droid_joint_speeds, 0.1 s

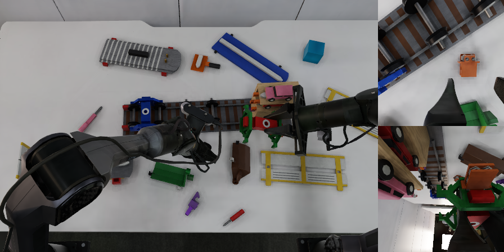R joints -11 100 -47 59 61 42, 295 -195 157, 12 76 -64, -99 9 -8, 26. L joints -51 120 -67 11 28 -30, 276 0 50, 21 -12 -97, -50 -87 0, 59. Camera 11 5 845, 38 0 -92, -2 -100 -1

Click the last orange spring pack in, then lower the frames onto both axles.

[0.00, 0.00, 0.00, 0.00, 0.00, 0.00, 1.00, 0.00, 0.15, -0.03, 0.05, -0.13, -0.05, 0.41]
